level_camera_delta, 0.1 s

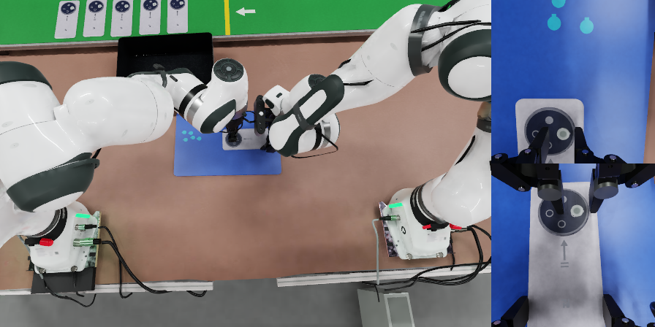R 61 1020 419, -35 94 0, -2 -1 100, 73. L -40 998 431, -1 100 0, -3 0 100, 28. Camera 1029, 0 95 31, 100 0 0

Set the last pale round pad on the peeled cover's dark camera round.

R503501498499500499487 L500500500500500500497
